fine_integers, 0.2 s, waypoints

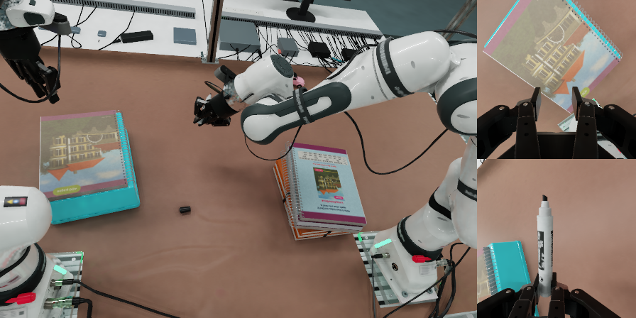R 410 103 175, 28 48 -83, -16 -83 -53, 17. L 341 479 323, -6 -13 -99, -60 -79 14, 40. Camera -251 201 865, 58 -23 -78, -14 -97 18
40960,10301,17541,-25621,3180,-3141,1651,34113,47926,32302,28452,-9579,-269,4050

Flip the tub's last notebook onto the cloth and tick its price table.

39032,17810,14025,-23987,2805,-2987,0,32985,51758,30020,27631,-4450,457,4029
